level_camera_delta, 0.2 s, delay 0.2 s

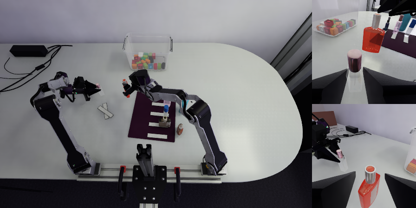R -166 741 578, -68 42 60, 66 0 75, 50. L -351 811 582, 77 50 39, 45 -1 -89, 25. Camera 884, -1 86 50, 100 1 0

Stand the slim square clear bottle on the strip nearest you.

R500500500500500500501 L499492502502501501475
